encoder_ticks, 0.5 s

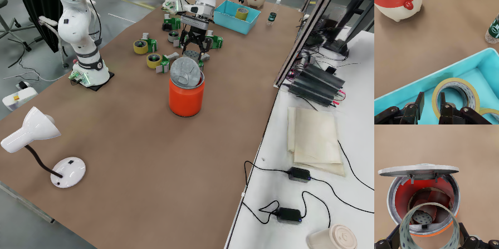R joints 32 10 -6 -109 -24 105 124, 529 -375 269, 1 -47 -88, -100 -2 0, 80. L joints 28 -2 -19 -147 56 153 -100, 490 651 154, 24 44 -87, 87 -49 0, 28. Camera 850 -1141 863, -22 54 -81, 89 45 6
2411,2159,1984,810,1773,3239,3461,80,2362,2020,1834,379,2683,3784,916,28

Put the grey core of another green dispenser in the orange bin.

2378,2131,1959,731,1752,3310,3434,58,2369,2133,1843,411,2868,3800,746,28
